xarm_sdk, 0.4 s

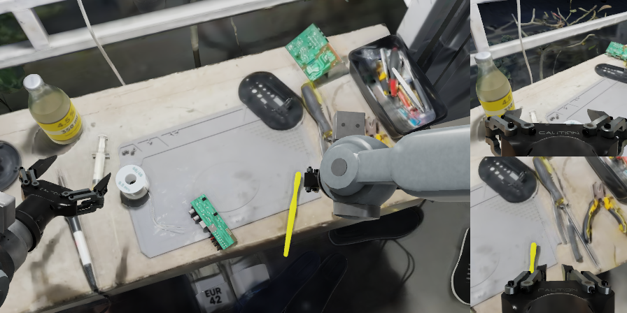R 431 -103 87, 26 -2 -96, -5 -100 0, 24. L 418 320 164, 79 -22 -58, -27 -96 1, 101. Camera 121 43 965, 38 2 -93, 6 -100 0
right.set_servo_cartesian([430.7, -102.9, 86.6, 179.8, -15.3, -2.8])
right.set_gripper_position(205)
left.set_servo_cartesian([418.2, 320.0, 163.7, 179.5, -54.7, -15.0])
left.set_gripper_position(850)

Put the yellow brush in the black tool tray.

right.set_servo_cartesian([363.1, -48.5, 70.9, 180.4, -14.9, -7.7])
